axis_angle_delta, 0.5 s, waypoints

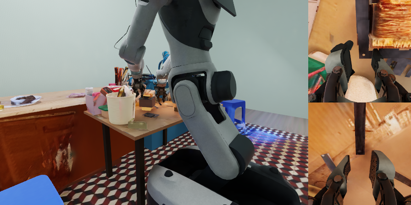R 377 -245 35, 17 -14 -97, -63 -77 0, 31. L 379 5 119, 13 -22 -97, -90 -44 -2, 28. Camera -515 811 352, 66 -71 -23, -74 -68 0

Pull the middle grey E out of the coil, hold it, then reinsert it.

right position: -0.2 0.2 -2.1; rotation: -0.22 0.51 0.83 0.3; gripper: 3.2
left position: -0.1 -0.6 -0.7; rotation: 0.11 -0.06 0.99 0.6; gripper: 2.7
